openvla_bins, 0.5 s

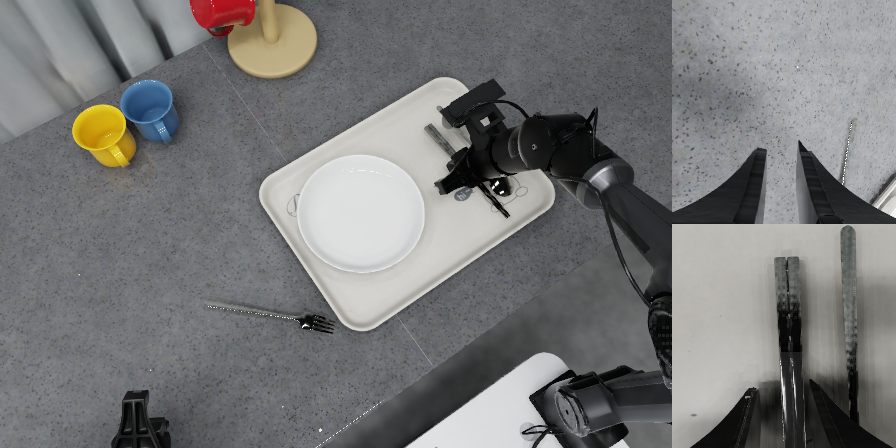R 190 -92 818, -26 0 97, 82 -52 22, 25. L -199 231 589, -13 -15 98, 2 -99 -15, 18. Camera 746, 0 -37 -93

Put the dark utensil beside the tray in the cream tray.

117 114 66 128 128 130 102 128 128 128 128 128 128 47
